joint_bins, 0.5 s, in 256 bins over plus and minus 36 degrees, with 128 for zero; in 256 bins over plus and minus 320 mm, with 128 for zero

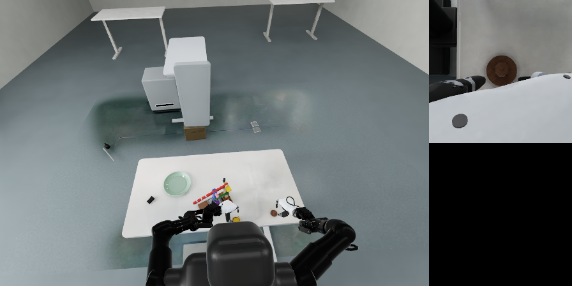R joints 76 -58 -48 83 -63 -29 6, 368 -367 49, 0 50 -87, 100 0 0, 37, tips -27 114 187, -32 174 207, -38 125 157, -59 130 148, -79 136 140. L joints -55 3 -10 -74 94 -13 18, 343 -85 69, -36 -39 -85, 78 -62 -6, 64, tips 9 102 196, 9 197 200, 23 127 151, 45 133 146, 66 138 140. Camera -45 34 1238, 65 -2 -76, -5 -100 -2

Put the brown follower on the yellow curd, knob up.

115 142 131 122 132 118 123 114 128 128 128 128 128 128 128 128 128 128 128 128 128 128 128 128 128 128 128 128 128 128 189 128 128 128 128 128 128 128 128 128 128 128 128 128 128 128
